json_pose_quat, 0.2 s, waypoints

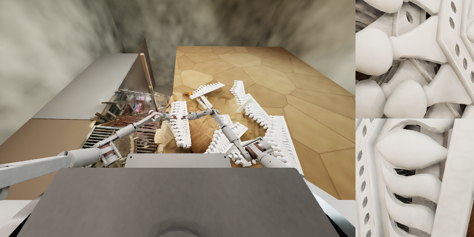R 696 -70 130, 35 51 -79, 24 -86 -45, 78. L 697 47 127, 39 -47 -79, -17 -88 44, 78. Base. Camera 114 -1 948, 59 0 -81, 0 -100 0
{"right": {"position": [0.696, -0.070, 0.130], "rotation": [0.254, -0.943, -0.073, -0.203], "gripper": 0.078}, "left": {"position": [0.697, 0.047, 0.127], "rotation": [0.239, 0.947, -0.033, 0.214], "gripper": 0.078}, "base": [0.000, 0.000, 0.000]}

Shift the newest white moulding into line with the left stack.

{"right": {"position": [0.700, -0.061, 0.129], "rotation": [0.255, -0.943, -0.081, -0.198]}, "left": {"position": [0.703, 0.057, 0.130], "rotation": [0.237, 0.946, -0.023, 0.218]}, "base": [0.000, 0.000, 0.001]}
